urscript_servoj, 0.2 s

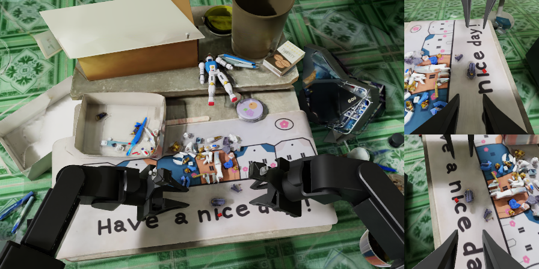R joints -46 24 48 -70 -50 54 55, 485 -54 75, 7 63 -77, 99 -11 0, 30. L joints 44 -26 -41 56 25 -72 -10, 486 98 53, 4 -86 -50, -100 -5 1, 30. Camera 250 55 787, 47 0 -88, 0 -100 0
servoj([-0.8113, 0.4153, 0.8370, -1.2134, -0.8719, 0.9363, 0.9562]) # right
rq_move(178) # right
servoj([0.7639, -0.4621, -0.7187, 0.9706, 0.4430, -1.2606, -0.1707]) # left
rq_move(178) # left

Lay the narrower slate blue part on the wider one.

halt
